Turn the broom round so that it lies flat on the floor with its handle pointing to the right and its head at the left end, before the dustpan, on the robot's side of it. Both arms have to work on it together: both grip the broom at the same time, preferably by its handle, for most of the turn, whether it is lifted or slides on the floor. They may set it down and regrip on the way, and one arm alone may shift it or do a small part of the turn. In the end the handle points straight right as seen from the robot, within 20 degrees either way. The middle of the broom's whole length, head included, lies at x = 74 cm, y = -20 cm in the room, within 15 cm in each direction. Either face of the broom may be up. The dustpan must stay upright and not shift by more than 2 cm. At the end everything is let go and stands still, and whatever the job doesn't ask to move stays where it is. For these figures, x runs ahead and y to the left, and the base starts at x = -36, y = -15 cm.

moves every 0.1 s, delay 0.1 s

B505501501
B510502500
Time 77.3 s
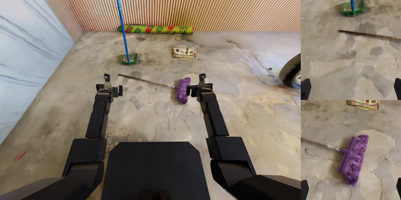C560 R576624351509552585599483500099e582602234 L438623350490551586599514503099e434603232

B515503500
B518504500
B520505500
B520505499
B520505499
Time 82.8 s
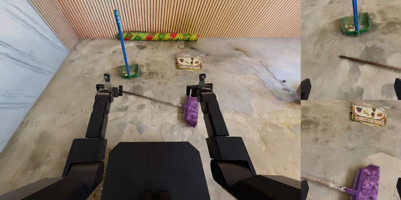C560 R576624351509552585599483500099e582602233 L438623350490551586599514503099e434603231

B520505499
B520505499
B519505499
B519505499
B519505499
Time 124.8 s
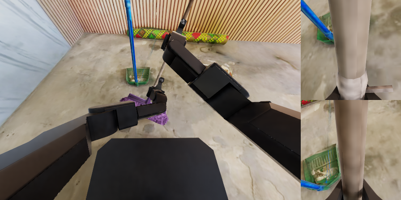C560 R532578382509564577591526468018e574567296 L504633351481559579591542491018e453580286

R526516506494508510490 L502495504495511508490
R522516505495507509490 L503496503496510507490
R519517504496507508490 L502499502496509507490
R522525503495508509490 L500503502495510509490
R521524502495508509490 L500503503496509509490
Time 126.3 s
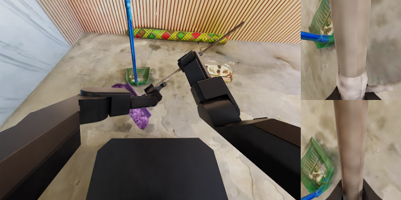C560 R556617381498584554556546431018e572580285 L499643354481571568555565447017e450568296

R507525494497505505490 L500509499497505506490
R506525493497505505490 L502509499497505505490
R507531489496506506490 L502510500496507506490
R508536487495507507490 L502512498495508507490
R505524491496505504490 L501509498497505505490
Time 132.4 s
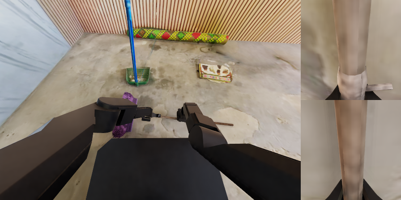C560 R558691315487599501491499400018e564599258 L490689323486595528488526404017e462577289

R498500501
R498504501 L500505500
R498508501 L500511500
R497510497 L499513499
R496511495 L498510501
R493510493 L496509501
R493509493 L496507501
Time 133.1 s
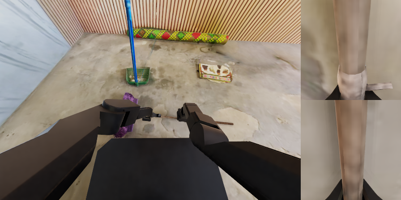C560 R559694316489599502492501400018e565598260 L492692323489596527490526404017e467578287

R493507495499500502532 L496505500500500503533
R493504496499500502532 L496503500500500503533
R495503494498500502527 L494502502501499502527
R497502496498500501507 L471504506501497504507
R498502496 L459506508502496506500
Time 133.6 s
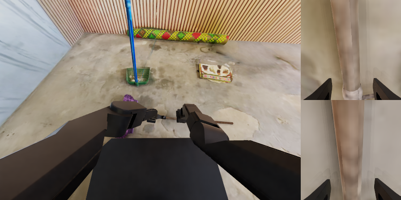C560 R558695316487599502492501400049e565597261 L502692320493596526486525404049e472579286

R498501498 L458507509502495507500
L467506506501497505500
R500493500 L484496503501498503500
R501487500 L494488498
R504473508507500499500 L504475494503501498500
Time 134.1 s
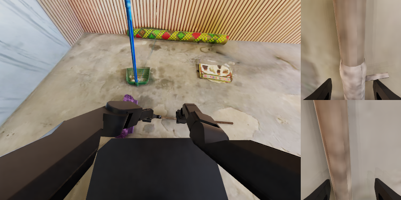C560 R557692316485599500490499400049e564599258 L490692321485595527488525404049e464578287

R505466502509500499500 L510463496507501497500
R504457506515499497500 L513455497509502496500
R503449515519499497500 L513451500513503496500e458490505
R502449520521499498500 L513455502513503496500e466493502
R501455516519499498500 L510462500511500495500
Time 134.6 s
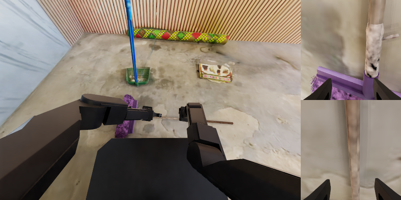C560 R559673318485597521490520402049e561604243 L491671323485587547488545412049e446573291

R501476506510500499500 L508478502507501497500
R498492500503499500500e503502493 L505492499
R497500498e504501498 L501498501
hold
R504501498 L500499502
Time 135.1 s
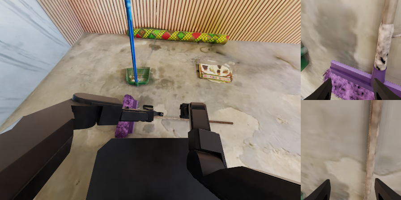C560 R558666320485594529490528404049e560605237 L493666323487584552488551415049e442572291

R504501498
R503501498
R504501498
R504501499
R504501500
R502500500
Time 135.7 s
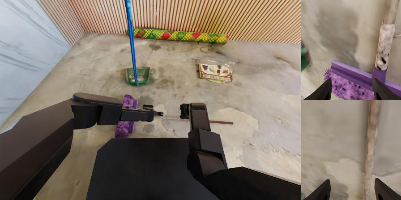C560 R558666319485595529491528404049e561605237 L493666324487584553488551415049e442572291

hold
hold
hold
hold
hold
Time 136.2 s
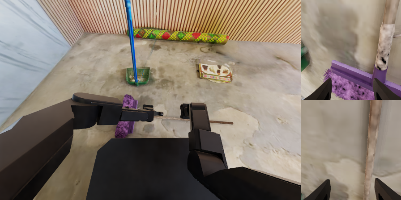C560 R558666319485595529491528404049e561605237 L493666324487584553488551415049e442572291

hold
hold
hold
hold
hold
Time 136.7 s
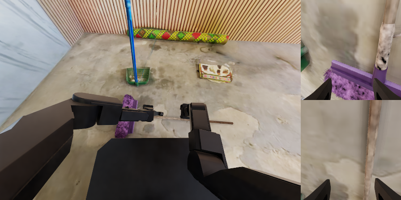C560 R558666319485595529491528404049e561605237 L493666324487584553488551415049e442572291

hold
hold
hold
hold
hold
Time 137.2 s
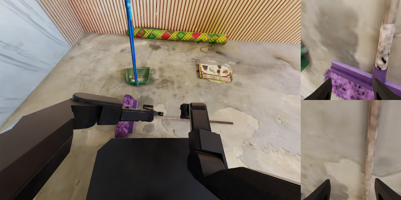C560 R558666319485595529491528404049e561605237 L493665324487584553488551415049e442572291

done
